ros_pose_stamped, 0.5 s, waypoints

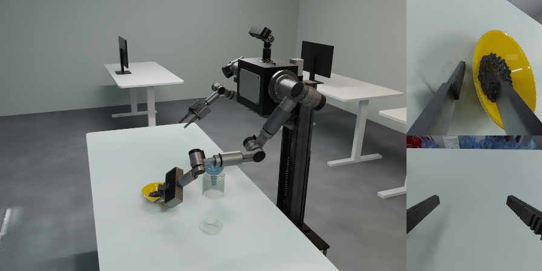R 316 -398 187, 80 1 -60, 0 -100 -1, 92. L 624 165 37, 47 -60 -65, -28 -80 53, 24. Camera 953 1673 902, -33 -88 -34, -94 35 0
right_pose: {position: {x: 0.3159, y: -0.3976, z: 0.1865}, orientation: {x: -0.894, y: 0.002, z: -0.447, w: 0.005}}
right_gripper: {position: 0.0920}
left_pose: {position: {x: 0.6240, y: 0.1648, z: 0.0370}, orientation: {x: 0.906, y: -0.061, z: 0.279, w: 0.311}}
left_gripper: {position: 0.0244}

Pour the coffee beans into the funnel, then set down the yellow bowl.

right_pose: {position: {x: 0.3170, y: -0.3958, z: 0.1874}, orientation: {x: -0.894, y: 0.001, z: -0.447, w: 0.005}}
left_pose: {position: {x: 0.6262, y: 0.1617, z: 0.0351}, orientation: {x: 0.906, y: -0.061, z: 0.280, w: 0.311}}
left_gripper: {position: 0.0000}
